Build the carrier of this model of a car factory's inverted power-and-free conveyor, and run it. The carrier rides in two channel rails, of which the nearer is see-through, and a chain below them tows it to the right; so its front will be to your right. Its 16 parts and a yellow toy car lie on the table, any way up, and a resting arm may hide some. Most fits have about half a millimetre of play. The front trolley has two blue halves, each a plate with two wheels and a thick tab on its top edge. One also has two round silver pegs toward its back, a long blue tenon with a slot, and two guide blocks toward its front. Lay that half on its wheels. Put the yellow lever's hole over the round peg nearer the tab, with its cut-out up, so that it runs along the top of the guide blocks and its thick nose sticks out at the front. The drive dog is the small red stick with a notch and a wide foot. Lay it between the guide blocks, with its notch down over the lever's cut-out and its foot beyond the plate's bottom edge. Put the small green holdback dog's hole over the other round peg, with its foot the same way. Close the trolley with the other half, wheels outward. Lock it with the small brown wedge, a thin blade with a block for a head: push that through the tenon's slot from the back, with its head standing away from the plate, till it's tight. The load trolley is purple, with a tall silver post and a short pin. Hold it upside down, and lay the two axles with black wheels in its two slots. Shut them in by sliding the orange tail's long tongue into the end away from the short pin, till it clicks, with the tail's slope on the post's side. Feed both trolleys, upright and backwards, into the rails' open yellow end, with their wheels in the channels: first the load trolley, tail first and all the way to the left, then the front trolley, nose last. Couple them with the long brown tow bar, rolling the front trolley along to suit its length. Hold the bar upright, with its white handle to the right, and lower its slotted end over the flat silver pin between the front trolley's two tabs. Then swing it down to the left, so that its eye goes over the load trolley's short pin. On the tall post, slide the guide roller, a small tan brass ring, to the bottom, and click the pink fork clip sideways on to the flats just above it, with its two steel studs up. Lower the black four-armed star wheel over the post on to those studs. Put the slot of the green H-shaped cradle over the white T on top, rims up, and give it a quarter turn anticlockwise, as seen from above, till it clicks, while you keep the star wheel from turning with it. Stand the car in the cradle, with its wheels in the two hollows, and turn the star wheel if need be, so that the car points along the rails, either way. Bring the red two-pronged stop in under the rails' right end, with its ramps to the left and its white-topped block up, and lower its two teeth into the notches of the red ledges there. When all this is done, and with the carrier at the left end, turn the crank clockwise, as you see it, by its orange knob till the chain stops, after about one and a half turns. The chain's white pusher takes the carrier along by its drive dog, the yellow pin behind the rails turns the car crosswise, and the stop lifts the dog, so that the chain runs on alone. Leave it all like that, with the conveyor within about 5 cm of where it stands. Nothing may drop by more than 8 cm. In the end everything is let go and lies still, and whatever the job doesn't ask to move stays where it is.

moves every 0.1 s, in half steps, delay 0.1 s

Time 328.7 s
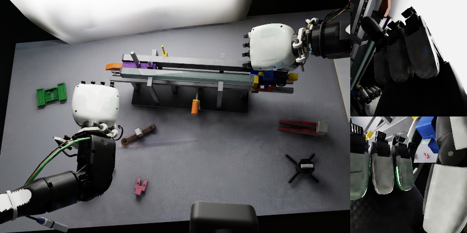C572 R538669333497593463598496483021 L439668307524593529496471596030

hold
R496500498
R489502499
R486504501
R481504502501496502490
R481502502
R477500503
R471500503
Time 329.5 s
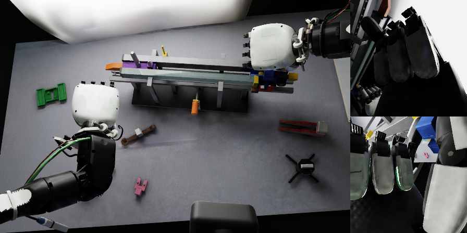C572 R538669333497593463599497484020 L439668307524593529496471596030

R467502504
R463502505503496503490
R457502504503494503490
R500500500500500500490
